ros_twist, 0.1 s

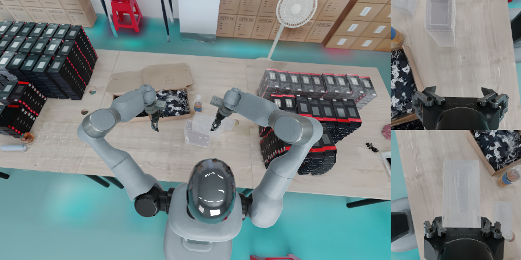R 470 -29 346, 6 24 -97, 96 -27 -1, 74. L 495 295 258, -1 -13 -99, -99 14 -1, 101. Camera -124 40 1395, 47 3 -88, 8 -100 1

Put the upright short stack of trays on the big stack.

right_twist: {linear: {x: 0.062, y: 0.092, z: -0.008}, angular: {x: 0.03, y: 0.02, z: 0.27}}
right_gripper: {position: 0.034}
left_twist: {linear: {x: 0.000, y: 0.000, z: 0.000}, angular: {x: 0.00, y: 0.00, z: 0.00}}
left_gripper: {position: 0.101}
